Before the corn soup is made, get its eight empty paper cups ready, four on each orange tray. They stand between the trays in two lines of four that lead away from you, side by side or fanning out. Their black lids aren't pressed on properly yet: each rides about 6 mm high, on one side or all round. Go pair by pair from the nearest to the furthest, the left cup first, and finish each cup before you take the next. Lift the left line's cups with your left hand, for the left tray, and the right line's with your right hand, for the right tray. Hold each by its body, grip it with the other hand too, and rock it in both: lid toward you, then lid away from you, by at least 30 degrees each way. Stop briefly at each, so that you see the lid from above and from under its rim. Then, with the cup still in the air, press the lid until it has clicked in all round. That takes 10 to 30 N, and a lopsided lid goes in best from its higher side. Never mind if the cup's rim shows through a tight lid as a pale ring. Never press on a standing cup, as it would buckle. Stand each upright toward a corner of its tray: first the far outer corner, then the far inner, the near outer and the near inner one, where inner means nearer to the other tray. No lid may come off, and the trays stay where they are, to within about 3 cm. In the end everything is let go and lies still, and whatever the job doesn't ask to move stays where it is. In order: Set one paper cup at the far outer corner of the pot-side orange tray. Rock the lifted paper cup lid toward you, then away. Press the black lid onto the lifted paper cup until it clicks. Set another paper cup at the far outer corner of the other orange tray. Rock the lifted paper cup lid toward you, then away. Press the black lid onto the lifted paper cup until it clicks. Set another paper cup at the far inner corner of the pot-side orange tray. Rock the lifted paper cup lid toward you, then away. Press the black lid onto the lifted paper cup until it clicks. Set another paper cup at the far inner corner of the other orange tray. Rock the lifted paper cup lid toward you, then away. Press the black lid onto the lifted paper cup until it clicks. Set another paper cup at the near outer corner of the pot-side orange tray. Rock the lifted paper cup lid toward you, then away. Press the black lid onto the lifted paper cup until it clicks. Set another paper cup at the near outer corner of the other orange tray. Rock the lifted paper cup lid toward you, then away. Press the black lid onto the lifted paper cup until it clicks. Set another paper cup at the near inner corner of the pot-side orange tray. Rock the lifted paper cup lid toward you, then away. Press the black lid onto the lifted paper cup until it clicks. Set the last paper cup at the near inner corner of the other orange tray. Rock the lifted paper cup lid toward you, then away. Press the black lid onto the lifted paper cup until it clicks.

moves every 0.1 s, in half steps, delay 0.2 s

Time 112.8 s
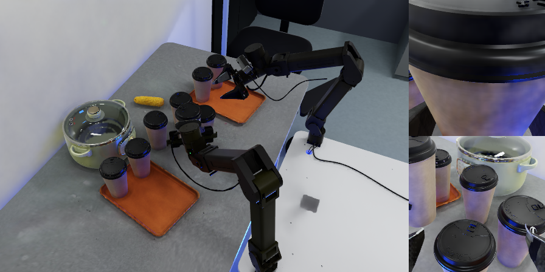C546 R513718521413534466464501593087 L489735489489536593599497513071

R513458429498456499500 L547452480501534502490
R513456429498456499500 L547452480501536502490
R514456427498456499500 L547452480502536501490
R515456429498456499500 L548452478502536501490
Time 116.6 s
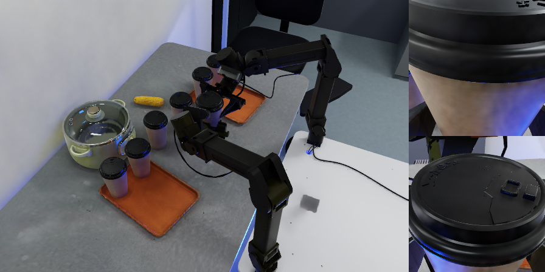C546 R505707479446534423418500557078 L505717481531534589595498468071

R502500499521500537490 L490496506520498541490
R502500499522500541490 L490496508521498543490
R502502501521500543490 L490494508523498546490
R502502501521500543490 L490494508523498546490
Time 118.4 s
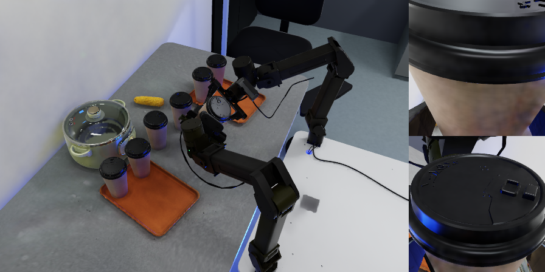C546 R506708478432521430433445549078 L503716483516521596581553475071

R495504503477502456490 L507508496478500459490
R495504503477502454490 L507508496477500456490
R496504501476502452490 L509508496477500454490
R496506501478502452490 L510508494477500454490
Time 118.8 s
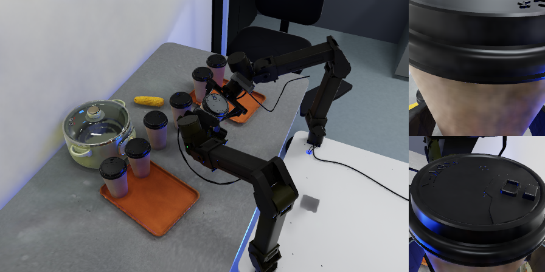C546 R505707479437528427423467554078 L503716482521528594590531470071

R498506501476502452490 L510506494477500454490
R497506503477502454490 L509506496477500456490
R495506503477502454490 L509504496477500456490
R495506503477502454490 L508504494477500456490
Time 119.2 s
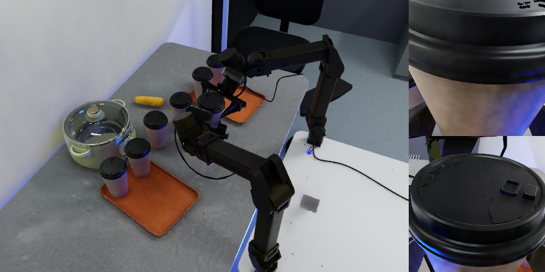C546 R504707479445533423418496557078 L505716482530534589595502468071

R496508501477502454490 L510504494477500456490
R496508501477502454490 L510502494477500456490
R495508503478502452490 L510500494477500456490
R496508501479502455490 L510500494479500457490
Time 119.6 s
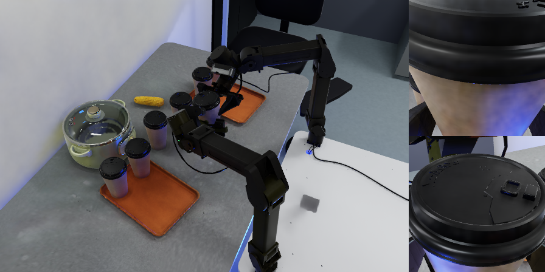C546 R503707480453536419420521556078 L506716481538536585592477469071

R498510501479502455490 L510500494479500457490
R498510501482502460490 L507500496481500464490
R498508501486502467490 L505500497483500471490
R500508500493502479490 L503500497490500483490
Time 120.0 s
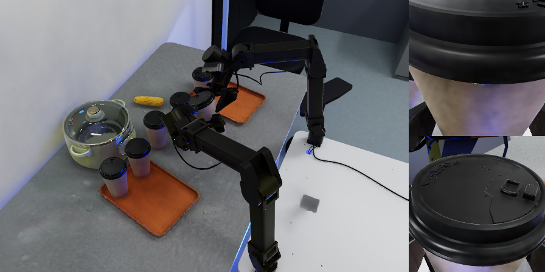C546 R502707480463535414430550551078 L508716480548536580582448475071

R500508500497500489490 L502502499496500493490
R498508499
R498508499 L498504499
R498508499 L498504499
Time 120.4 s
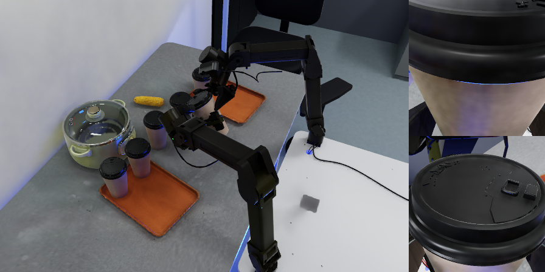C546 R502707480465535413434557549078 L508715480550535579578442477071

R500508500 L498504499
R500506500
R500506500
R500504500
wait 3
R502500501507500512490 L498500501506500514490
R502500499512500524490 L495502503514500526490
R502496499519500536490 L493500504519500536490
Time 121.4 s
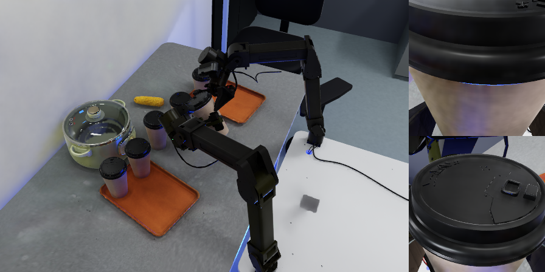C546 R502708480466535413434556549078 L508716480550536579578442476071

R502494499519500543490 L490498506522500541490
R502494499521500545490 L490496506523500544490
R502492499521500545490 L490496506523498544490
R502492499521500545490 L490494508525498544490
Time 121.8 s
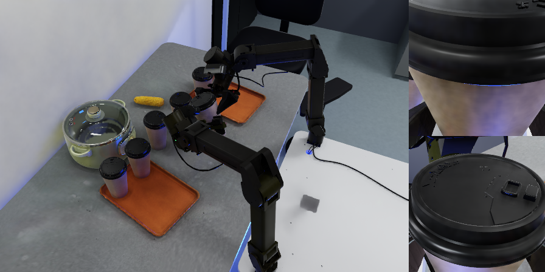C546 R503708480458537417425537554078 L507717480543537582588461471071

R502492501521500543490 L488492507523500544490
R500492500516500533490 L490490508520500534490
R500492500512500526490 L493490504514500525490
R500494500505500514514 L495494503509500513490
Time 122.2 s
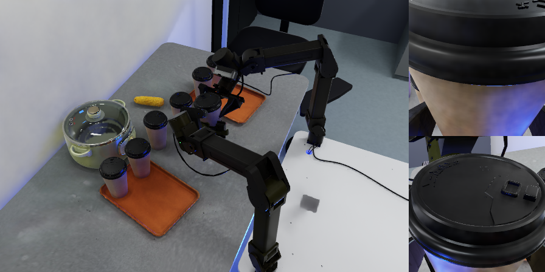C546 R504708479449536422419510557078 L506718481534536587594488468071

R500494500502500507510 L498492501507500506490
R500494500501500504509 L499492502
R502490499500496506500 L505496497
R500486500500496508500 L505502495498500493490
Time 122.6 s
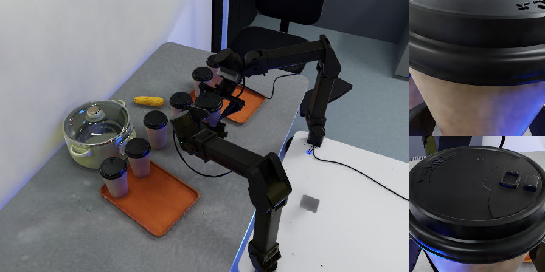C546 R504709479446536424419504559086 L504717482530534589595500468071

R500486500500496508500 L505502495498500493490
R500486500498496508500 L505502497497500495490
R515480521498496506500 L504500499
R532472542
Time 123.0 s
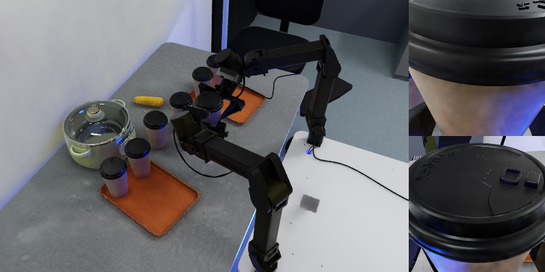C546 R504709479446536424419503558087 L505717482530534589595499468071

R542468553
R543468549
R534454536
R527440524
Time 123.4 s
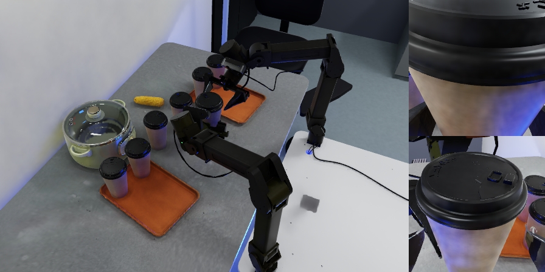C546 R510703488446534423419502558087 L505717482531535589595498468071

R514430504501498496500
R503434490503498490500
R484460467503500490500
R469484452500502492500
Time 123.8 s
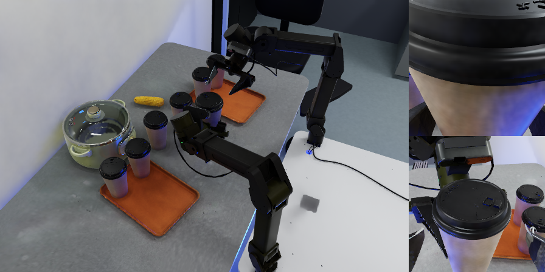C546 R512689490446534423418501557087 L505717482531535589595498468071

R459500443500502494460
R455500444501504498460
R460506450501504498470
R462508457501504498489
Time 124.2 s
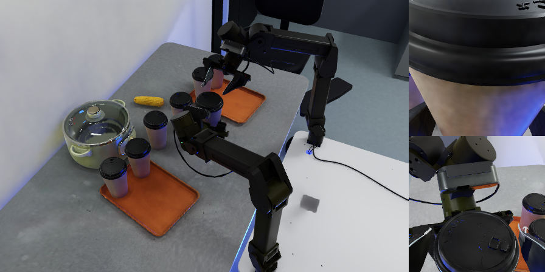C546 R507687481448537423418503556065 L505717482531535589595498468071

R472514474
R483520485
R493526496
R496530499
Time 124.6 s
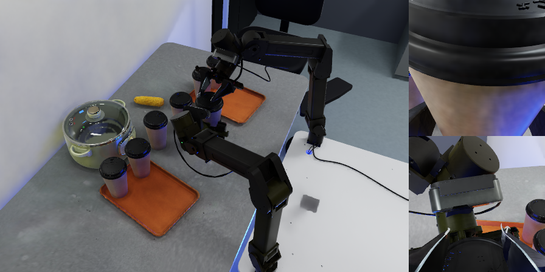C546 R501689474448537423418503557045 L505717482531535589595498468071

R498518501
R498520501
R498526501
R499530502
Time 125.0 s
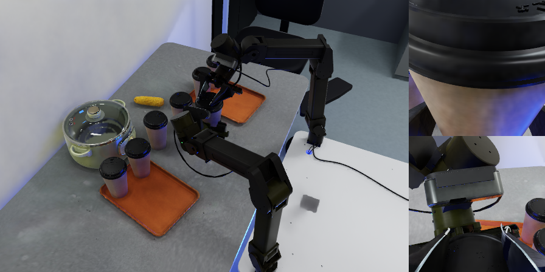C546 R500692473447536423418502557044 L505717481530535589595497468071

R499534502502502494500 L502496501
R499536502502502492500 L502494501
R499534502503502490500 L502488501
R499530502503502490500 L502480501
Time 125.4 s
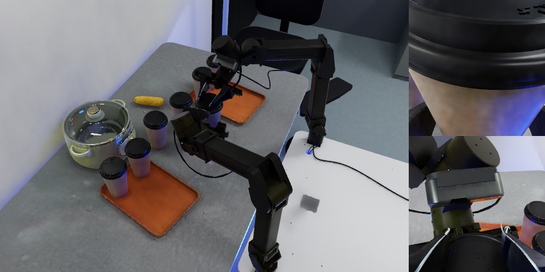C546 R500693473446534423418500557044 L505718481530536588595497469071

R499530502503502488500 L502482501
R499530502503502488500 L501482502
R501532502501504488500 L501486502
R501532502502504486500 L501486502
